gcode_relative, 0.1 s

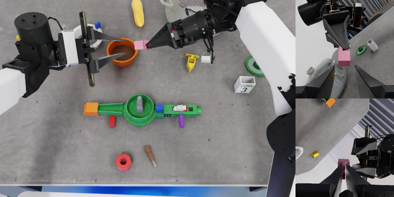R 388 -3 249, -11 88 -46, -68 27 68, 4. L 379 68 246, 25 -96 -11, -73 -12 -67, 28. Camera 4 -1 706, 46 0 -89, 3 -100 2

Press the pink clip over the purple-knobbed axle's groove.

T1 G91 G1 X0.0 Y0.0 Z0.0 A0.0 B0.0 C0.0 S0.0
T2 G91 G1 X2.1 Y-4.6 Z-1.0 A-0.2 B0.0 C-0.1 S29.4
